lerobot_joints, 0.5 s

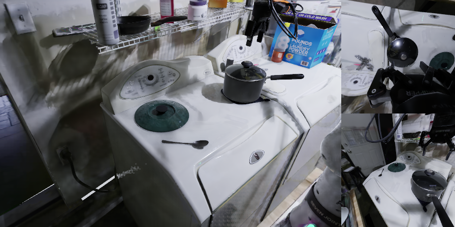R joints -16 11 -18 -94 5 105 -39, 535 -320 263, 2 2 -100, -11 99 2, 88. Camera 0 525 561, 65 -48 -58, -59 -80 0
{"j1.pos": -15.6, "j2.pos": 11.4, "j3.pos": -17.6, "j4.pos": -93.7, "j5.pos": 4.6, "j6.pos": 105.3, "j7.pos": -39.5, "grip.pos": 100}

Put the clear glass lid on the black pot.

{"j1.pos": -15.5, "j2.pos": 11.0, "j3.pos": -17.6, "j4.pos": -94.3, "j5.pos": 3.2, "j6.pos": 104.6, "j7.pos": -38.9, "grip.pos": 100}
